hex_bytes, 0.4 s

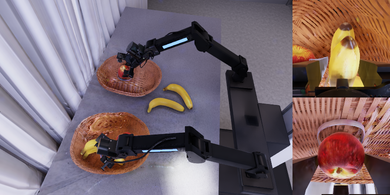R -124 908 800, -62 78 8, -12 0 -99, 74. L -154 935 315, -32 91 24, -60 0 -80, 55. Camera 958, 0 83 56, 100 0 0

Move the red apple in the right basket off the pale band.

73B7FF6FC7EF80E7E79A0800800800800800800540
